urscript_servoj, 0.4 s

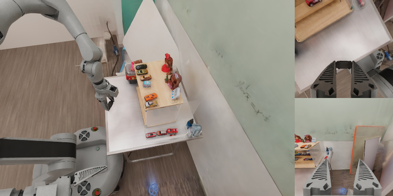R joints -127 4 9 -162 5 -17 5, 338 -274 313, 93 -4 -37, -3 -100 1, 119. L joints -36 62 123 -118 -116 44 37, 348 209 70, 4 -6 -100, -51 -86 3, 64. Camera 482 -331 963, 11 52 -85, 98 -21 0
servoj([-2.2228, 0.0721, 0.1518, -2.8349, 0.0890, -0.2910, 0.0894]) # right
rq_move(2) # right
servoj([-0.6289, 1.0821, 2.1478, -2.0564, -2.0217, 0.7680, 0.6491]) # left
rq_move(119) # left

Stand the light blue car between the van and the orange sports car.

servoj([-0.5564, 1.4164, 2.2161, -2.2471, -1.4687, 0.5445, 0.3466]) # left
rq_move(152) # left
